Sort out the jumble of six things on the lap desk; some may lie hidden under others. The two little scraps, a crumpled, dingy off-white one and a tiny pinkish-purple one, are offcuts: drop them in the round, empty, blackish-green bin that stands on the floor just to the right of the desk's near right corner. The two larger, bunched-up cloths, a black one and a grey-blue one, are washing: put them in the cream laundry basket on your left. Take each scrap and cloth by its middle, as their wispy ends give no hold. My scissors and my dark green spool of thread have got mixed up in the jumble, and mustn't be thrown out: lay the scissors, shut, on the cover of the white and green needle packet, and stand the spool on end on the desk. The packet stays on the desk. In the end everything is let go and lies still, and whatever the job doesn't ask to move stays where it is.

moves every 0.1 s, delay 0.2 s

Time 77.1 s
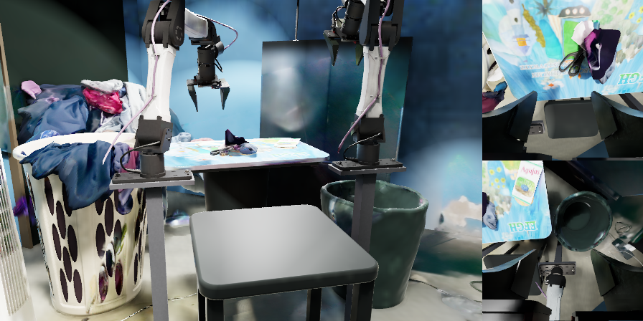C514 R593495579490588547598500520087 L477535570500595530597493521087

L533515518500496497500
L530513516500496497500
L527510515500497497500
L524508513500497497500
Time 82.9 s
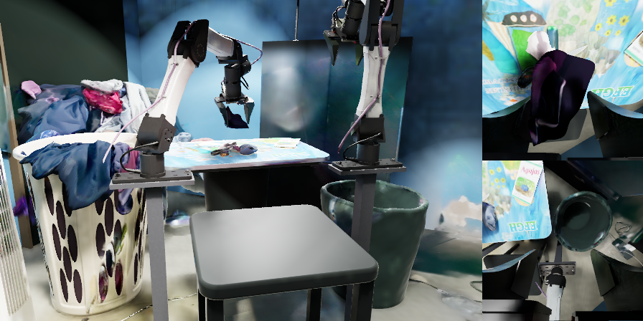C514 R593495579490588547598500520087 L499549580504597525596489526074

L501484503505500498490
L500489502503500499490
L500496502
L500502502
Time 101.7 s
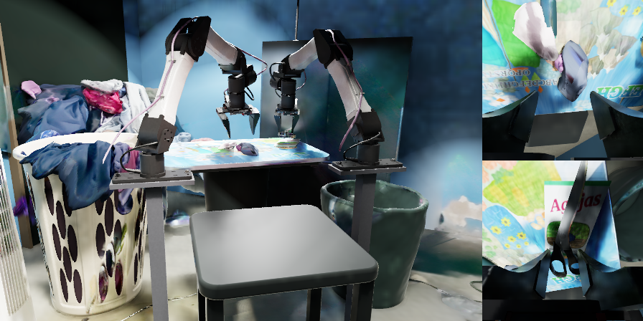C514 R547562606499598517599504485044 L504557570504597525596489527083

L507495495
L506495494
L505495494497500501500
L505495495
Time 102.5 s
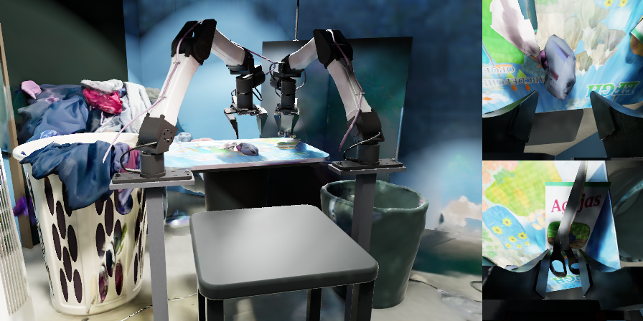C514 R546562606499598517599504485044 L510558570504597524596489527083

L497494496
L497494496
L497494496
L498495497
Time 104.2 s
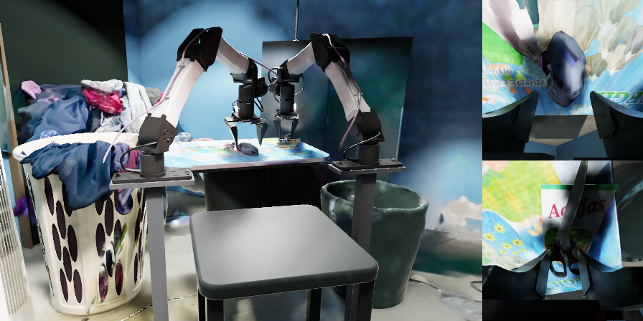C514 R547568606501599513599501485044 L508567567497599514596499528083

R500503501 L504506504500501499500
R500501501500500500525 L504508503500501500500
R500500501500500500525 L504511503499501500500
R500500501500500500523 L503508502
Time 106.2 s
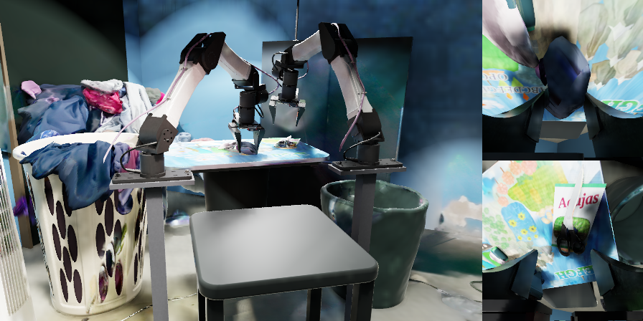C514 R546553607494597525598510486086 L509570567496599512596500528058

R501495500 L502453502510500493490
L501459501509500494490
R501503501 L500466501507500495490
R500503501 L500468500506500495490
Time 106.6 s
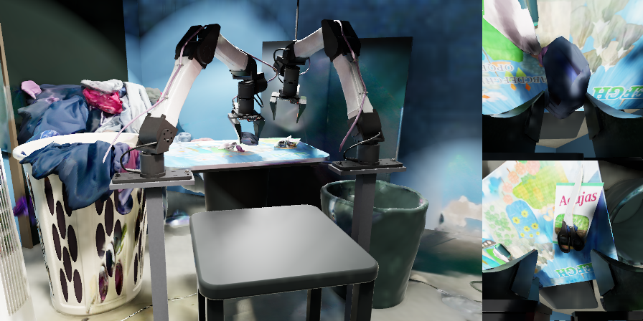C514 R546550607493596527598511486086 L509561568501598518596494528058

R500503501 L500468500506500495490
R500503500 L500466500507500495490
R500502500 L500463501508500495490
R500502500 L500462500508500494490
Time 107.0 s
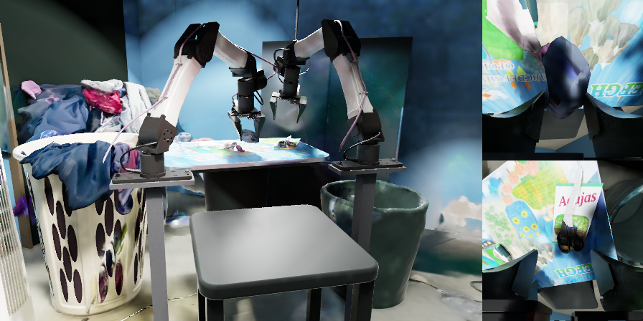C514 R546550607493596528598511486086 L510560568502598519596493528058

R500502500 L499465500507500495490
R500502500 L499469499506500496490
R500502500 L499473499505500496490
R500502500 L499474499505500496490
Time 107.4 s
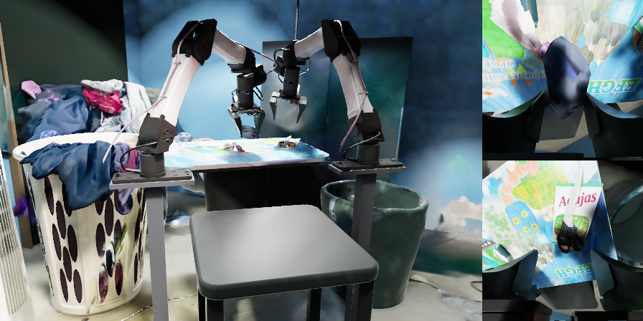C514 R546550607493596528598511486086 L510557568503598522596491527058

L499474500505500496490
L499474499505500496490
L499476499505500497490
L499482500504500497490
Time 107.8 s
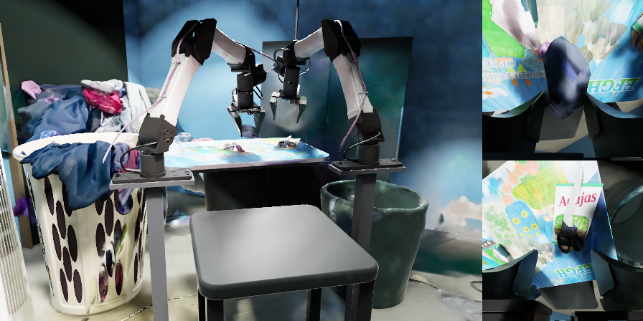C514 R546550607493596528598511486086 L510554568504597523596489527058

L499491500
hold
L499504499
L499503500
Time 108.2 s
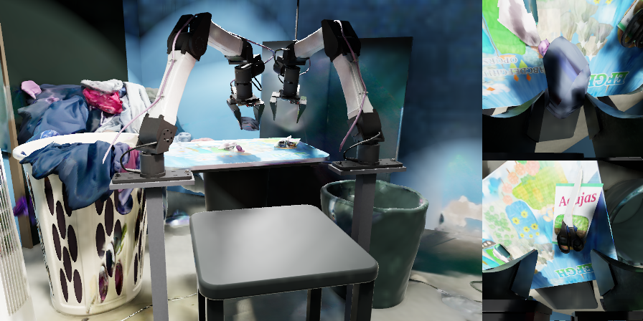C514 R546550607493596528598511486086 L510549568507596527595486527058

L500502500
L500502500
L500502500
hold
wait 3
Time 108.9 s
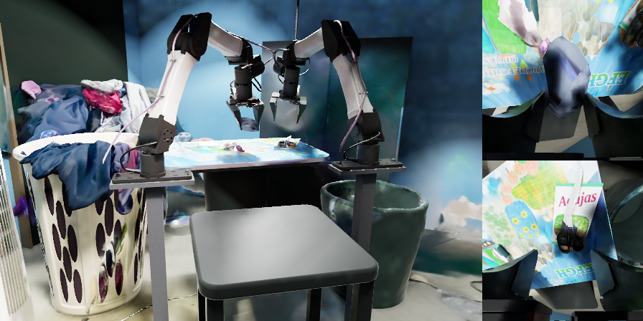C514 R546550607493596527598511486086 L509549568507596527595486527058

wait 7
L489500501500500501490
L477499501500499502490
L464495502501498502490
L456487506503497501490
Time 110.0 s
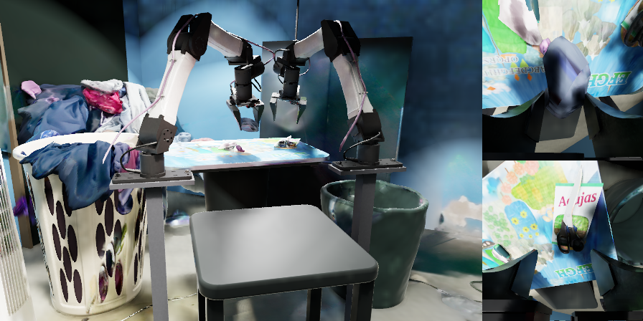C514 R546550607493596527598511486086 L508551567506597525595487527058

L458478509506498499490
R492501495499499499491 L460476511508499499490
R485502491499497499491 L460479509507500500490
R480503487499496499494 L461483508506500501490
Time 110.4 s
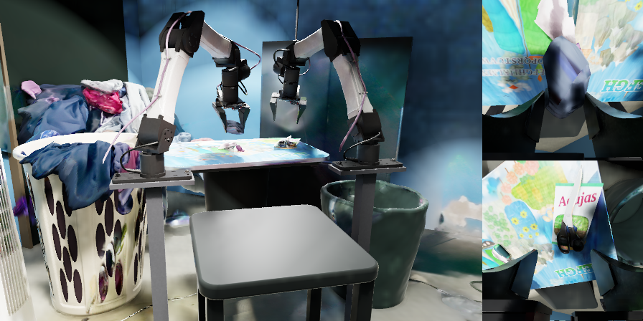C514 R546550607493596527598511486085 L495551567501597523594491532058

R471504481499494499485 L459485508505500501490
R465505477499493499486 L459485507506500501490
R464507475498493499491 L459484507506500501490
R463509474498493498488 L459484507506501501490
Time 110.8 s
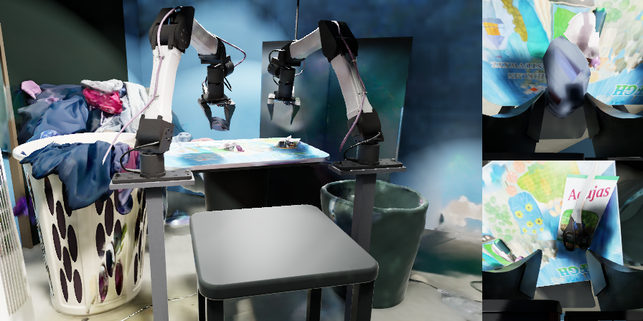C514 R539551603491596526599511494064 L480549568499597524593493535058

R464509475498494498488 L459484508506501501490
R465508476499495498493 L459486507506501501490
R464505477499495499492 L458487507506501502490
R464504478500495499492 L458487507506501502490
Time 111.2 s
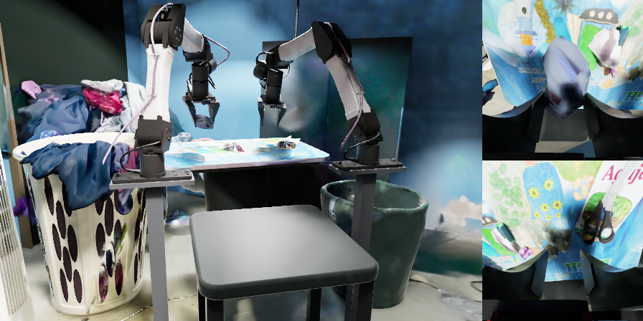C514 R528554596490597523599510503052 L467547569496597525593494537058

R464504479500495499495 L459487507506501502490
R465506476499495498500 L459488507506501502490
R465506475499495497500 L458489507506501502490
R468506474498495497500 L459489507506501502490
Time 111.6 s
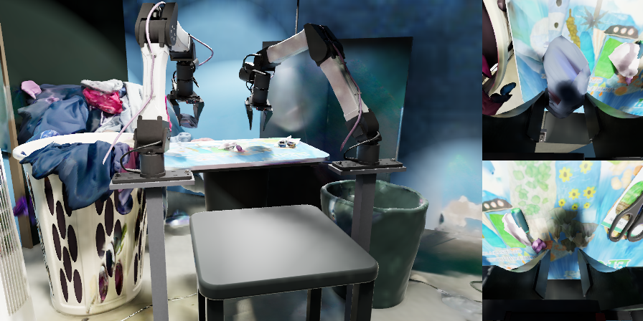C514 R513556588486597521598511514044 L452547570493596526591496540058

R474506476498496496500 L458489507506501502490
R480505479499497496500 L457489507507501503490
R485504483499498496500 L459489507507501503490
R493502488499500496500 L458490508507501503490
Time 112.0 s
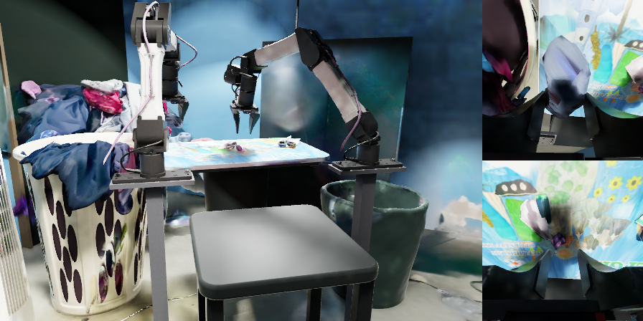C514 R502558582485597519597511522044 L438547570491596526590497543058

R499501492499501497500 L457490509506501503490
R503501495499502497500 L458491509506501503490
R504501495500502497500 L456492511506501503490
R504500496500502497500 L455492514507501504490
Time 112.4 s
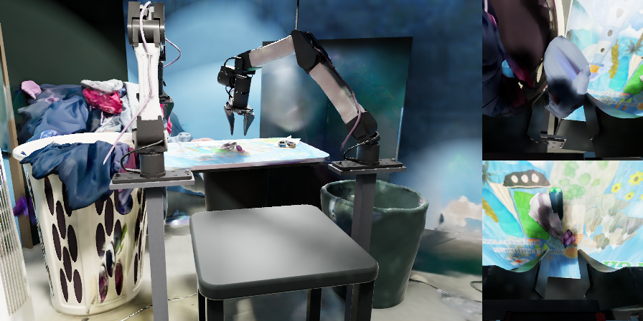C514 R499559580485597518596510524044 L424547569488595527589498545058

R504501496500502497500 L456493516506501504490
R504500497500502497500 L456495517506501504490
R503500498 L460495517505501503490
R502500499 L464495515505501503490
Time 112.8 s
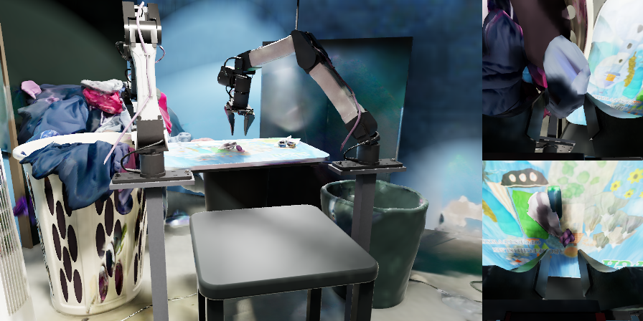C514 R500559579486597518597509523044 L411546569485595529588499547058

L469494515505501503490
L476494513505502503490
L479494513505502503490
L481494513505501503490
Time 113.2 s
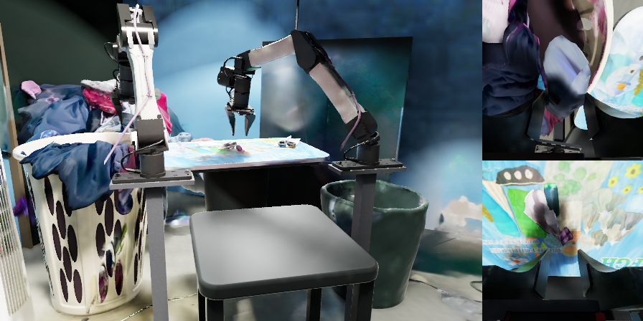C514 R500559579488598518597508522044 L403547570484594529587500549058

L482494514505501502490
L482494514505501502490
L482495513505501502490
L483495512504500503490
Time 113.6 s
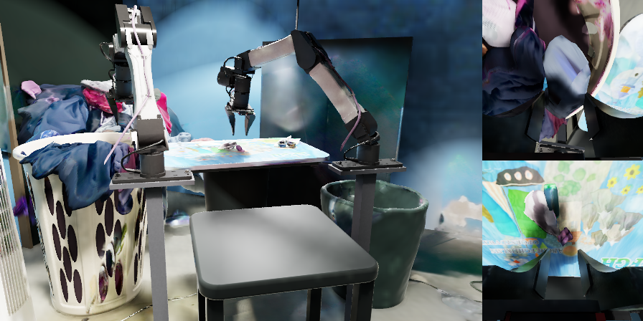C514 R500559579488598519597507522044 L399547570484594530588500548058

L483495512504500503490
L486494513504501503490
L488494512504501503490
L489494511504501502490
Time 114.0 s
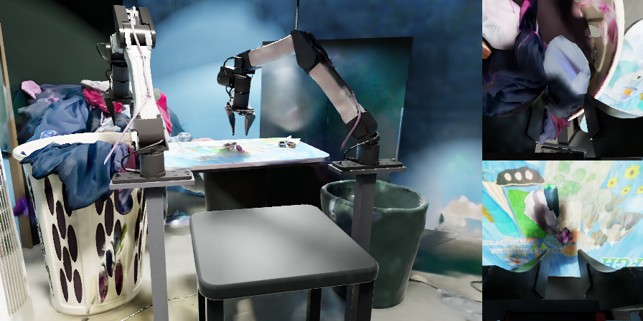C514 R500559579488598519597507522044 L396547571483594530587500549058

L490494511504500502490
L490494511504500502490
L491494511504500502490
L493495509504500502490
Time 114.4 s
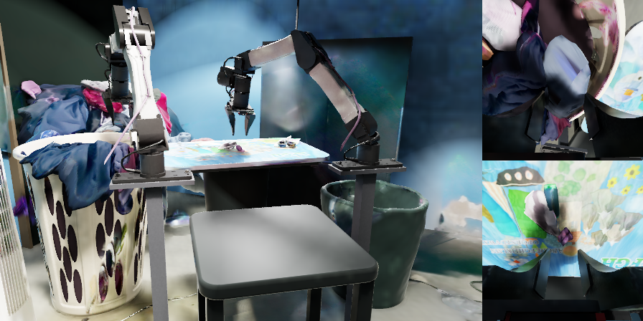C514 R500559579488598519597507522044 L396547571483594530587500548057

L496497506503500501490
L498499503
L499499502
hold
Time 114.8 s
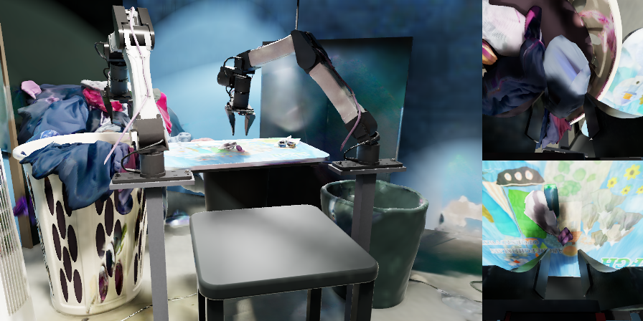C514 R500559579488598519597507522044 L394546573481593533587500549057

hold
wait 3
R499502499500496499500 L500509501500500500506
R499504498500491498500 L500518501
R499508497500485496500 L500533502
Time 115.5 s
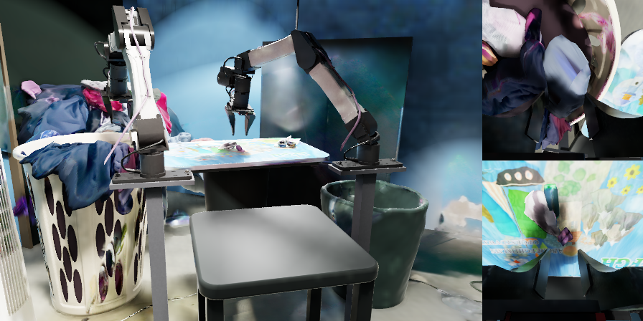C514 R500559579488598519597507522044 L394545574481592534587500548057

R500510496500481494500 L502547499
R501508496500482495500 L502546498
R503508495500480494500 L502545500
R504508495500479493500 L501543503
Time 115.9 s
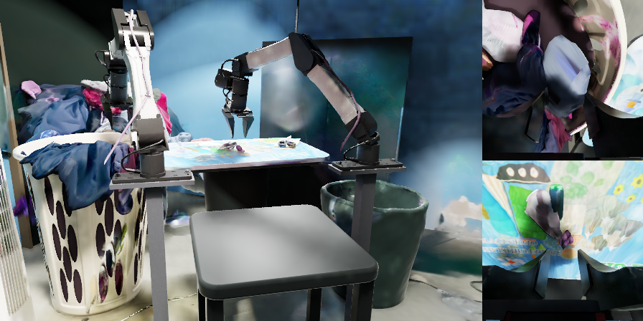C514 R499561579489598518594505533044 L393554575481592534587500548058

R504508495499481494500 L501538502
R504514495498483493500 L502543501
R505518496498484492500 L502544502
R504517496498486493500 L502540501
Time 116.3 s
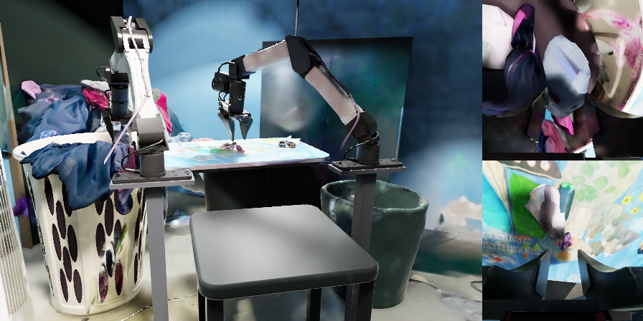C514 R499564578491598516586500550044 L393567576481592534587500548058

R505515496498490494500 L503543500
R505510497498494496500 L503544501
R504506499499496497500 L504539500
R504508499498497497500 L505536498
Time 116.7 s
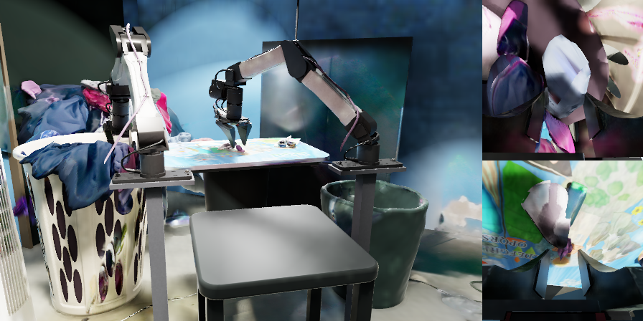C514 R499569577494599514581497559044 L392579577481592534587500548058

R504510499498498497500 L505532498
R504512498498498496500 L505522498499500500524
R505512498498499496500 L506516496499500500524
R504508498498499497495 L507509494498500499517
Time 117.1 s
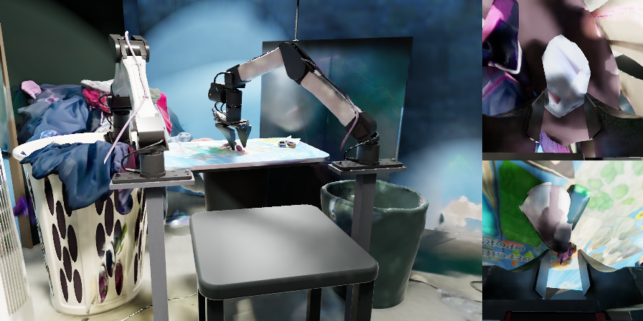C514 R499572577496599513580496559044 L391588578481592535587500548064

R504505498499499498495 L506508493
R505505498499499497491 L507508491
R505505498499499497491 L508508491497500499500
R505505498499499497491 L507508491
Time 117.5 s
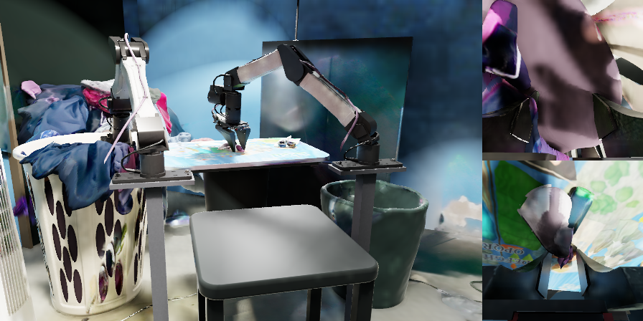C514 R499573578496599512580496560038 L391588579480591536587500548081

R506505498499499497491 L506506493
R506504498499499497491 L503502498
R506504498499499497491 L502501499
R506504498499499497491
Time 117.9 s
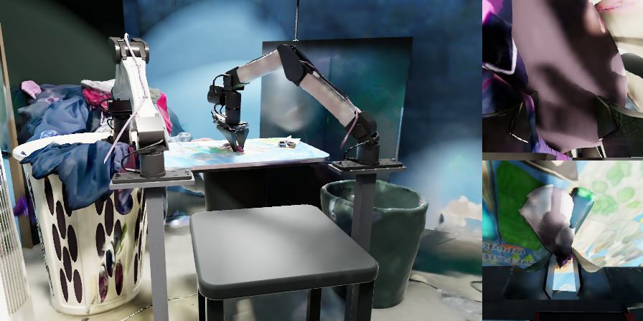C514 R499573577496599512580496560024 L392590577482592534588500548081

R506504499499499498491
R506504499499500498491
R505504498499500498491
R505504498499500498495
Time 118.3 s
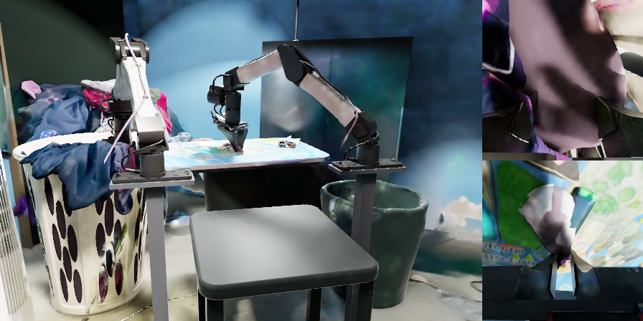C514 R499573577496599512580496560019 L393590577482592533588500548081

R505504498499500498495
R505504498499500498495 L500489499
R504504497499500498506 L500478497
R505504498 L501464495
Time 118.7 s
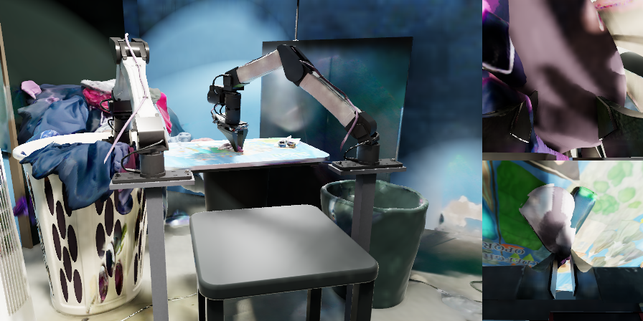C514 R499573577496599512579496561019 L393590577482592533588500548081

R504504498 L502449493
R504504498 L501442495
R504504498 L502438494
R504504498 L503439493
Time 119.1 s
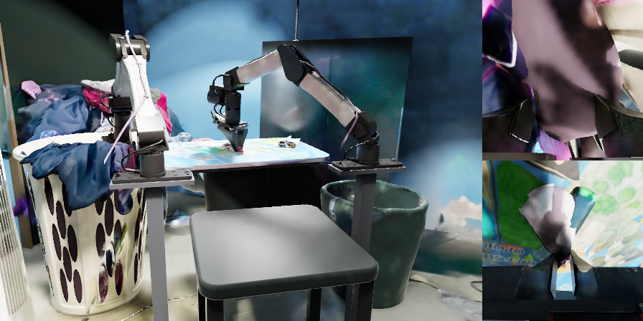C514 R499573577496599512579496561019 L394585575482593532588500548081

R504504498 L504442493
R504504498 L506440493501500500505
R504504498 L508438492501500500505
R504504498 L509441491
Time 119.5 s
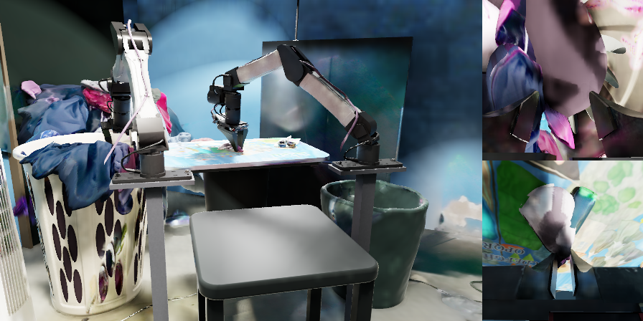C514 R499573577496599512579496561019 L395572574482593533588500548082

R504504498 L509443491
R504504498 L509447490
R504495498500500499500 L507459491
R504486498501500501500 L504469493
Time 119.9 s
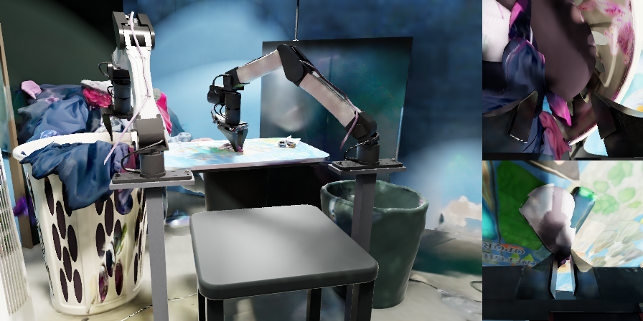C514 R499573577496599512579496561019 L397558572482593534588500547085

R504475498502500503500 L502477495
R503466498503500505500 L501479496
R499458500504500507500 L500478498
R495453502506500510500 L500478499
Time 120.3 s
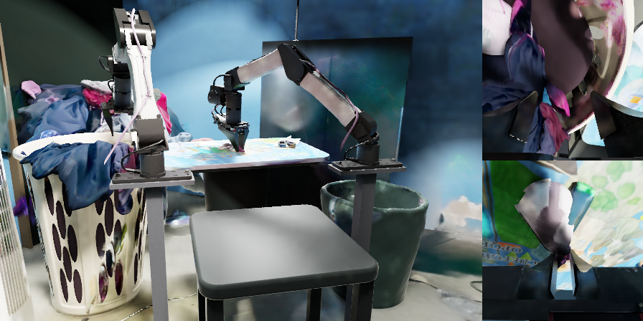C514 R501573576498599512579494561019 L398556571483593532588500547085

R491450505507500511500 L499480500503499502500
R488449506507500513500 L499485500
R486450507507501513500 L499493499
R487453507507501512500
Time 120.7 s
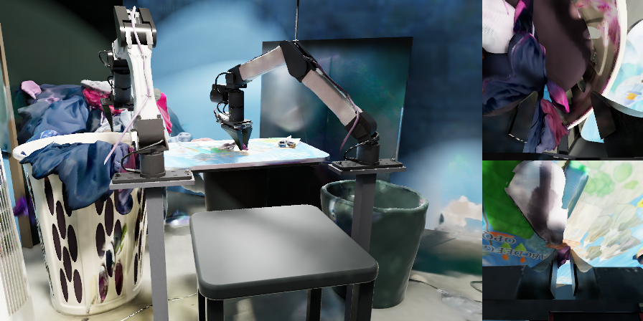C514 R503570575499599512579494561019 L398551571482592534588499548085

R487454506507501512500 L500503499
R487453506507501512500 L500502500
R487452506507501513500 L500502501
R487453506507501513500 L500502501
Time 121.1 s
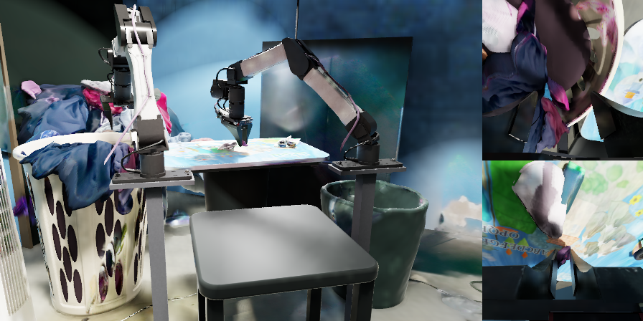C514 R503567575497599513579494561019 L398550570482592534588500548085

R487456506506501512500 L500502501
R488460505506501511500 L500502501
R488463505505501511500 L500502501
R488464506506501511500 L500502501
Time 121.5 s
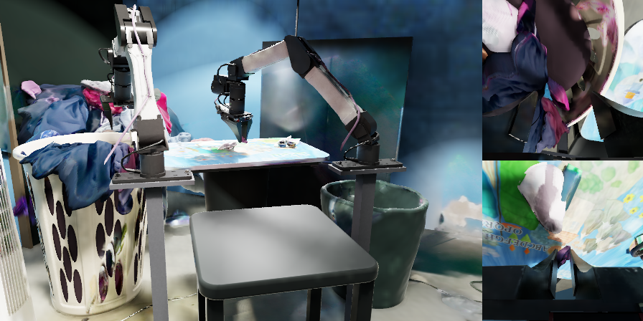C514 R503564576496599514579495561019 L398550570481592534588500548085

R488464505506501511500 L500502501
R488464505506501511500 L499502500
R488466505505501511500 L499502500
R490474505504501509500 L499502500
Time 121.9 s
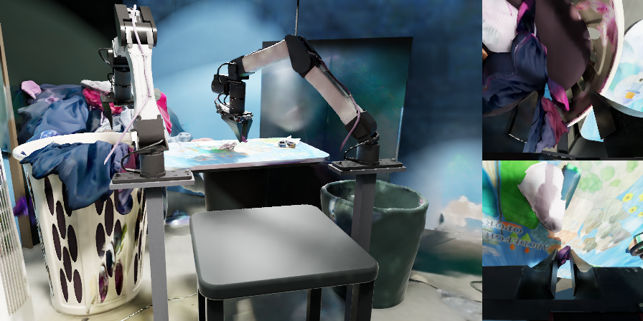C514 R502562576494599515579496561019 L398550570481592534588500548085

R491486503502500506500 L499502500
R493496502501500504500 L499502500
R494500502 L500502500
R494500501 L499502500
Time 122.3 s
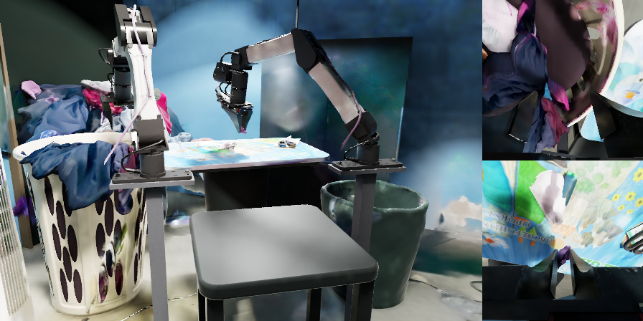C514 R501555576489598519579497561019 L398550570481592534588500548085

R495501501
R496501501 L500502500
R498501500 L500502500
hold
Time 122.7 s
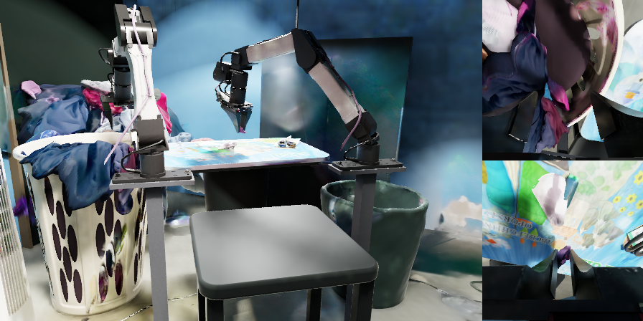C514 R500555577487597519579499561019 L398550570481592534588500548085

hold
hold
hold
hold
